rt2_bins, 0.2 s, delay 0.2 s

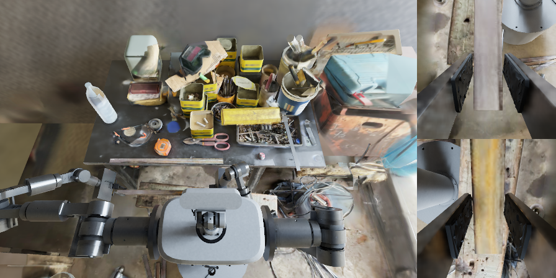R 277 -21 -129, -1 20 -98, 100 0 -1, 31. L 277 516 -128, -1 -47 -88, -100 0 1, 31. Camera -109 -4 1235, 47 2 -88, 1 -100 -1

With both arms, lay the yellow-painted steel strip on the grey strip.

0 137 137 161 128 128 128 255 137 136 162 128 129 128 255
